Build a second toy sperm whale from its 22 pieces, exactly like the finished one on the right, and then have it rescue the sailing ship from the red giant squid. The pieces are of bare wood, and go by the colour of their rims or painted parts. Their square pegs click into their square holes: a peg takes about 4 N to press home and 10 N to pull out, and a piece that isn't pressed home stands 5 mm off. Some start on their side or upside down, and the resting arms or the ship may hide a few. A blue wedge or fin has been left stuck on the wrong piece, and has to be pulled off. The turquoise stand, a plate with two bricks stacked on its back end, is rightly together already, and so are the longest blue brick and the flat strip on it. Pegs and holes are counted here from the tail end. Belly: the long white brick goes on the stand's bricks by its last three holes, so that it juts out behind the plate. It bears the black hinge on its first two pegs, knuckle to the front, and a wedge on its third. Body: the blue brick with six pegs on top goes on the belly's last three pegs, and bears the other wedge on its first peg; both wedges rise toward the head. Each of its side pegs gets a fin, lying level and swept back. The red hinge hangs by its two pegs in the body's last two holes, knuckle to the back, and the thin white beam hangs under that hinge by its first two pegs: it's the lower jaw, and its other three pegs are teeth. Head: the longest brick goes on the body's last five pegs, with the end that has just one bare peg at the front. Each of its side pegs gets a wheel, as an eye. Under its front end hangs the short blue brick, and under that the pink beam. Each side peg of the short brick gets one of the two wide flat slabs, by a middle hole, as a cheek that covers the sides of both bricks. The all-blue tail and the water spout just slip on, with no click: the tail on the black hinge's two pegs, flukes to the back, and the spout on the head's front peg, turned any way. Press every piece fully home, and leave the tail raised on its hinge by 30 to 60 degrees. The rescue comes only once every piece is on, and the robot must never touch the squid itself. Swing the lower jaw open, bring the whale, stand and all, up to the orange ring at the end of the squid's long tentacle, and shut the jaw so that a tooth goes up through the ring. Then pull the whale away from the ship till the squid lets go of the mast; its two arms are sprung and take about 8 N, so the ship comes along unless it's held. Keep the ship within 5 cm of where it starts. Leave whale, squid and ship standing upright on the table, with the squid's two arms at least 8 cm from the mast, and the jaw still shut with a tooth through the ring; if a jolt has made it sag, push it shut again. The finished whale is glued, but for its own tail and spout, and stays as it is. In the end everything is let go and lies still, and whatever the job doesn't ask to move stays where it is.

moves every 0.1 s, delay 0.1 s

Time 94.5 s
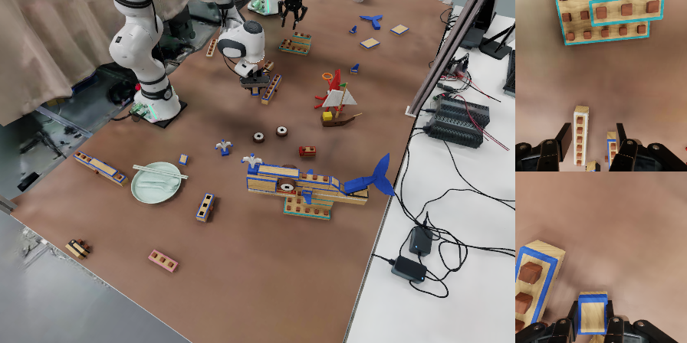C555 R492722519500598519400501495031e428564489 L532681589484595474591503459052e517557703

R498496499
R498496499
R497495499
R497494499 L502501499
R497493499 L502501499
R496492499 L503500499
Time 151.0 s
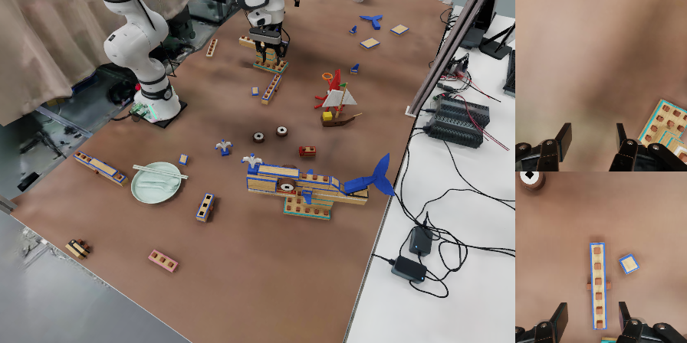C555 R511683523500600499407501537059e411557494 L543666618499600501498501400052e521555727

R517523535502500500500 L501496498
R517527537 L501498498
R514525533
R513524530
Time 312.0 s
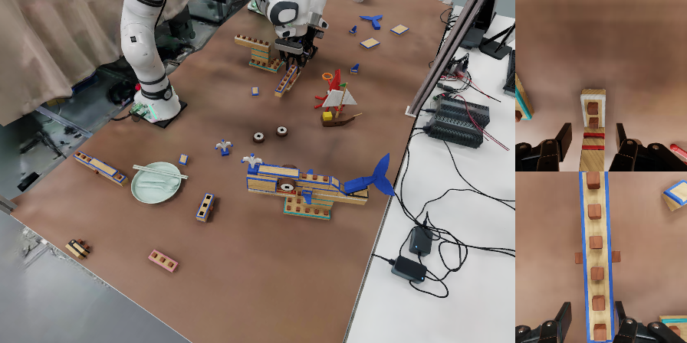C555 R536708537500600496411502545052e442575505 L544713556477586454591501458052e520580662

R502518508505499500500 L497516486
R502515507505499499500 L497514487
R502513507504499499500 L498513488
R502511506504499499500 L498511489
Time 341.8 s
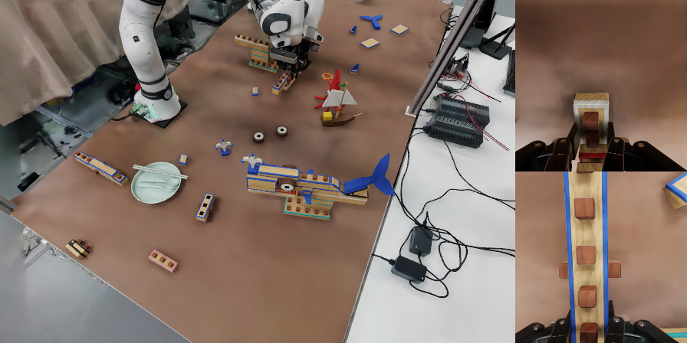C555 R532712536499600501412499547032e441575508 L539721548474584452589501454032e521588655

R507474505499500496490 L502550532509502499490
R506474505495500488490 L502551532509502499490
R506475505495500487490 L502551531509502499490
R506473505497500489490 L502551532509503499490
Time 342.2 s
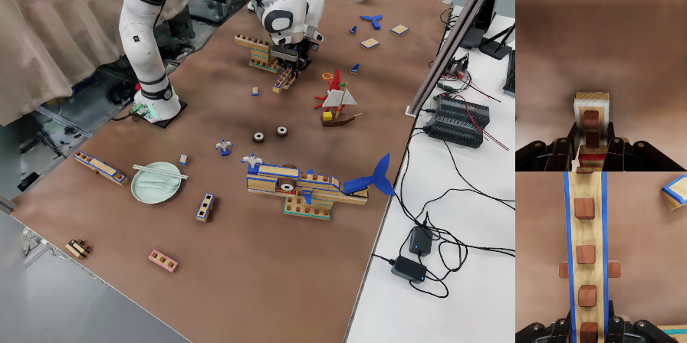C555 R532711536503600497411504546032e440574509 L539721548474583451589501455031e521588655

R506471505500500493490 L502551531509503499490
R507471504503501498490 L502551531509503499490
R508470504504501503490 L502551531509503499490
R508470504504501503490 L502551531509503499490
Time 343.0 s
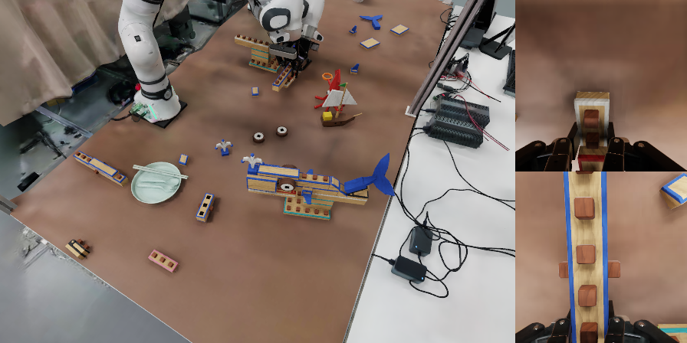C555 R532710536504600497412504547032e438573509 L539721548474583451589501454031e521588656

R507475503503500500490 L502552532509502499490
R507475503503500500490 L502552532509502499490
R507475503503500500490 L502552532509502499490
R509474504 L503554533509502499490
R511473505503500498490 L503555533510503499490
R513473506502500498490 L503557534510503499490
R515472507502500497490 L502558535510503499490
R518471508502500496490 L502558535510503499490
R520470509501500495490 L502558535510503499490
R520470509501500495490 L502558535510503499490
R520470509501500495490 L502558535510503499490
R520470509501500495490 L502558535510503499490
R520470509501500495490 L502558535510503499490
R519472508502500495490 L502559535510503499490
R500500500500500500490 L500500500500500500490
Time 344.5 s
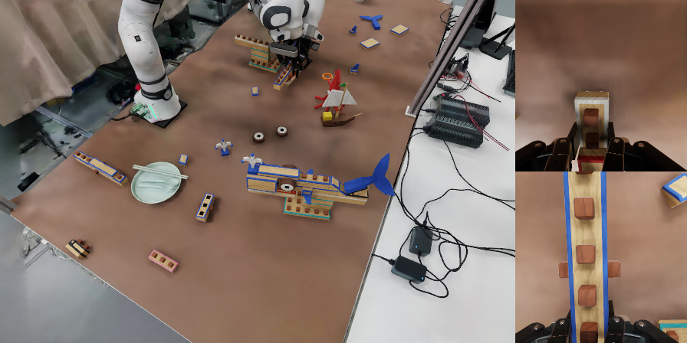C555 R536704538507600498411507546032e437572509 L541718547476583450590500456032e521587656

R500500500500500500490 L500500500500500500490
R493514499 L494508503
R492518499 L494510504
R492518499 L494510504
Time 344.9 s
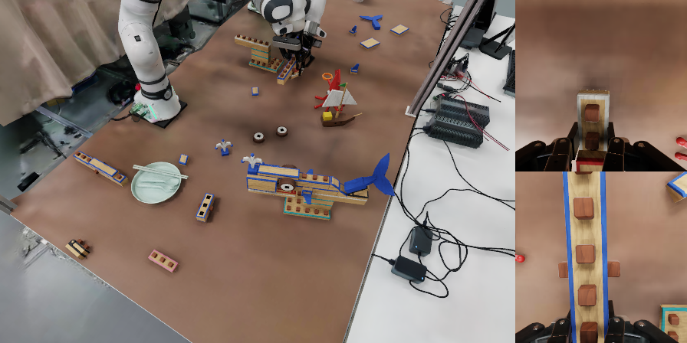C555 R537701538508600498411508546032e436571507 L542716547476583449590499456032e521586657

R492515499506500499490 L494508504
R493512499512500496490 L494505504
R492508499518499493490 L494503503501501501490
R491503497521499491490 L492499501500502502490
R490500496519500491490 L490496498497502503490
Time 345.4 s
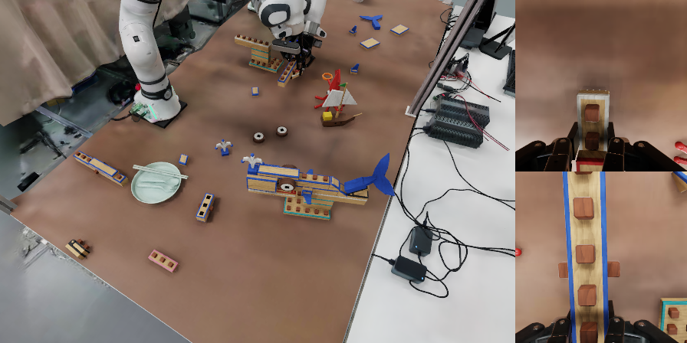C555 R538701539515598514411507546032e435570504 L543717548477583449590499457032e521586657

R489498496516500492490 L488495496496502504490
R488499496513500494490 L487497496494503505490
R489500497511500495490 L487499495492503506490
R490502498509500495490 L488501495491503507490
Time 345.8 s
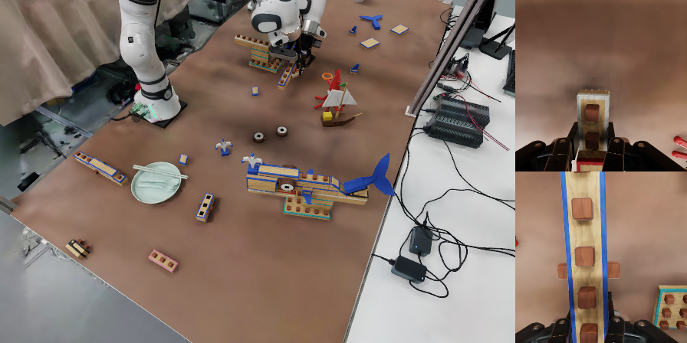C555 R538699539520594527411506546032e434568499 L542716546476579444591498458032e523586657

R491503498508500495490 L489503495491504508490
R491504497506501496490 L489504494491504508490
R491505497505501497490 L489505493491504508490
R491505497503501498490 L490506494493503506490
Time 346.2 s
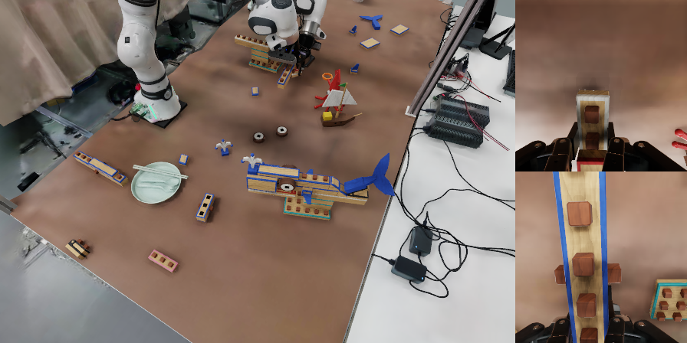C555 R537699539523592533411506546032e434567497 L541716546471573438590499457032e525586658

R491505497 L490506494496503505490
R492505497 L491506495498503503490
R492505498 L491506496498503503490
R492505498 L491505496498503503490
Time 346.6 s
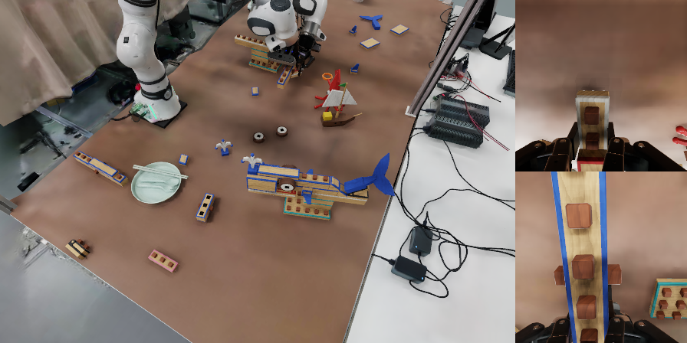C555 R537699539524591534412506546032e434567496 L541716545470571437590499457032e526586657

R493504498 L492505495498502503490
R496503498 L494504495499502503490
R499501498 L498502495
R501500498 L500501495
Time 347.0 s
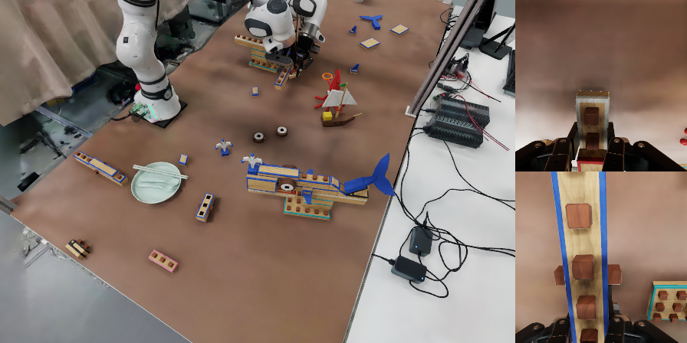C555 R535700538524591534412506547032e433567496 L539717545467570436589501455032e527587657

R502499498 L501500496
L501500497
L500501499
R501499502
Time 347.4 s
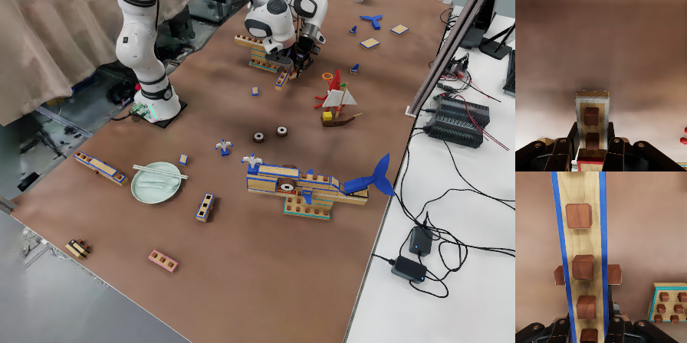C555 R535700537525591534412506547032e433567495 L539717544467569436589501455032e527587657

R501499502
R501500502
R500494502505500498490 L499496499499500500490
R500488501509500495490 L499492499497500501490
R500482500513499493490 L498488497494500503490
R500477500514499492490 L498485496492500504490
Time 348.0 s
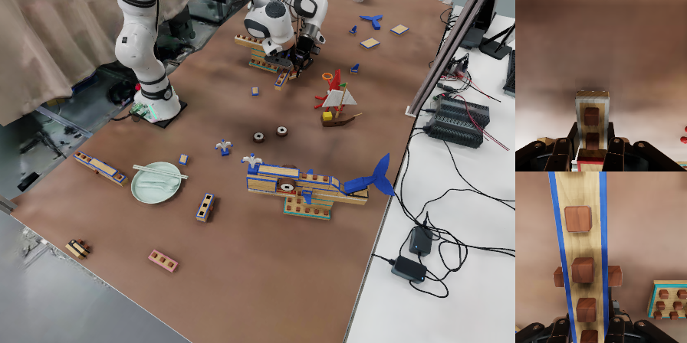C555 R535699537528587540412506547033e433567494 L539716544466568435589501454032e528587657

R500475499513499493490 L498484497491499505490
R500475500513499493490 L498485498491499505490
R500476501512500494490 L498488499491498505490
R500478503512500495490 L498490501491498505490
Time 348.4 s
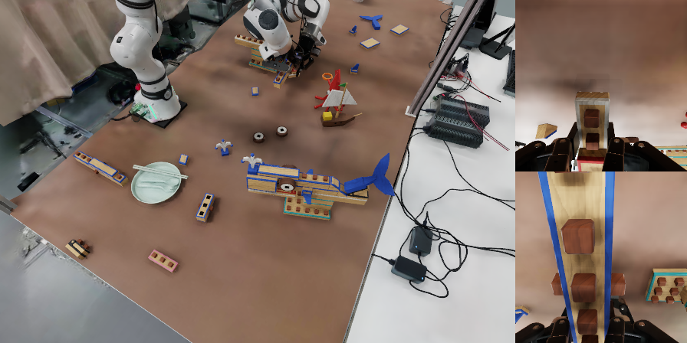C555 R535695535534580550412507548033e431565490 L538712541462560430588501453032e530587657

R500482505511499496490 L498495502491498505490
R501485506510499496490 L497499503491498506490
R501488507508499498490 L498502504494498504490
R502489508506499499490 L499503505497498503490
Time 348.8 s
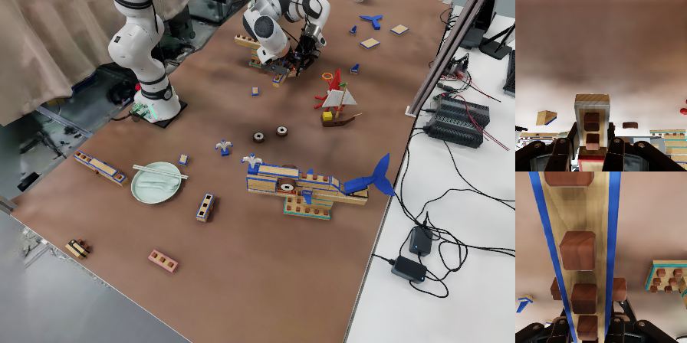C555 R534693534537575555413507548033e429564488 L537711539459551425588501453032e532588657

R502489509505499499490 L499504505
R503489509504499499490 L500503506
R503489509504499499490 L500503506
R503489509504499499490 L500503506
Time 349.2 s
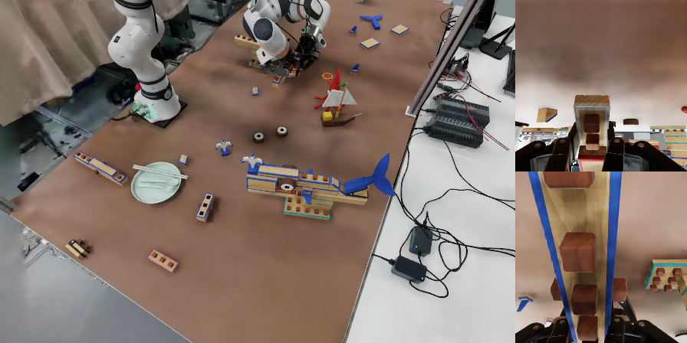C555 R534693534537574556413506549033e429564488 L537710539458550424588501452032e533588657

R503489509504499499490 L500504506
R503490509503499499490 L500504506
R503491509 L500505506
R502493508 L501506507
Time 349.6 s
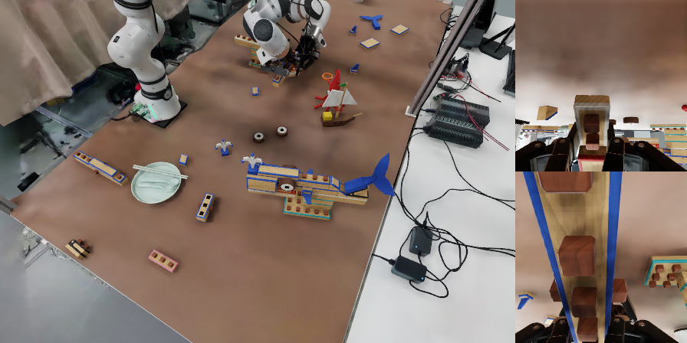C555 R534691535537573558413506548033e429564487 L537710539458549424588501452032e533588657

R502496506 L501507507501497499490
R501497506 L501507507501497499490
R501497506 L501507507501497499490
R501498505 L501508507501497498490
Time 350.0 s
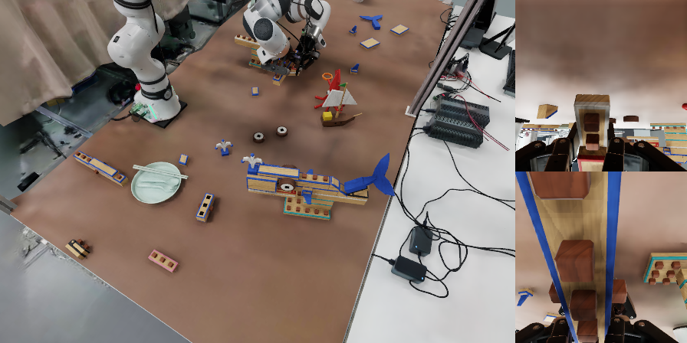C555 R534691535537573558413506548033e428564487 L537710539458549424588502452032e533588657

R501498505 L502508507502497498490
R501499504 L502508508502497498490
R501499504 L502508508502497498490
R501500503 L502508508502497498490
R501500503 L502508508502497498490
R501500503 L502508508502497498490
R502500502 L502507507502497498490
R502500502 L503507507502497498490
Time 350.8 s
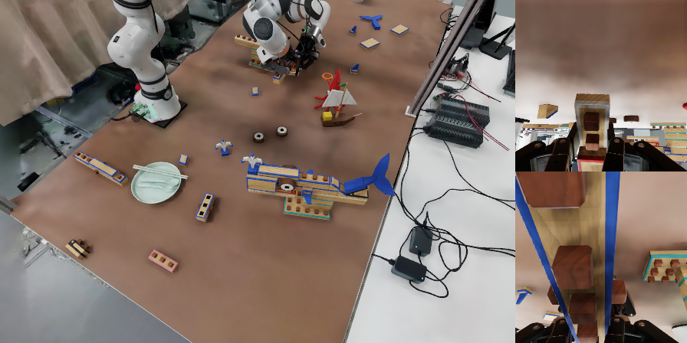C555 R534690537537572559412506548033e428564488 L537709539456548424587503452032e533588658

R502500501 L503507507502497498490
R501501501 L503507507502497498490
R502499502 L502508508504501503490
R503497504 L501508508507504507490
R503495505 L501508508507504507490
R504494504 L502509505506502504490
R503494502 L503510502502497497490
R502495503 L502511502499493492490
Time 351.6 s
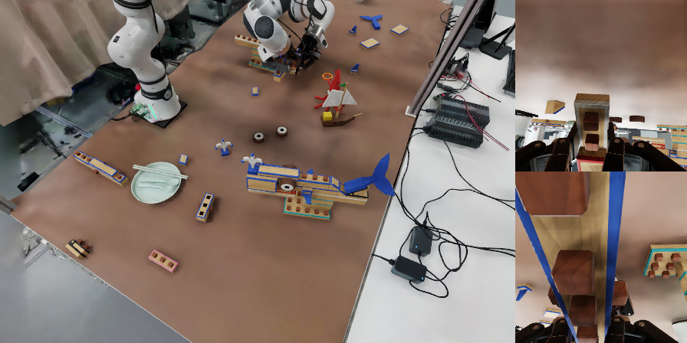C555 R535689538537571559413505548033e428564488 L537708540452548426586507449032e534588658

R502495503 L503512502497489488490
R502494504 L502512503496486485490
R501496505 L501512506499489487490
R501496505 L501512509503492491490
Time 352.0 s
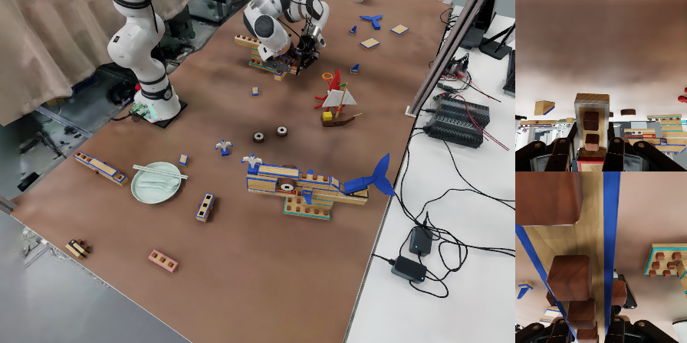C555 R536688538537572559412506547033e427563488 L537709538463545419590495456032e533588658

R502496503 L500511510507499498490
R502496501 L500511509509503504490
R502497500 L500511509509503504490
R502500495498502502490 L501509506507502503490
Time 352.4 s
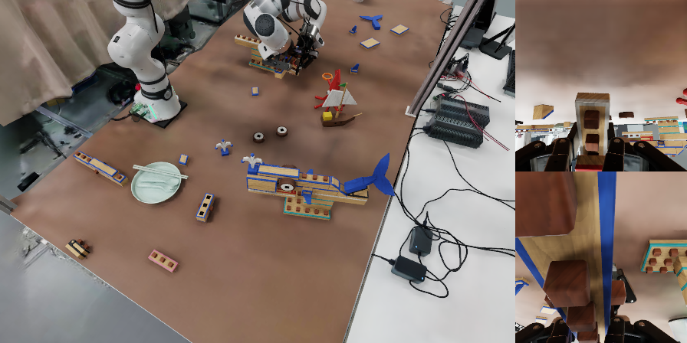C555 R537683542537569562411506546033e427563489 L537711541461549422589499454032e532587658

R496514486496503503490 L503501500
R492525483495502504490 L502493496
R491528484495501504490 L502489494
R493524489497500503490 L502488495
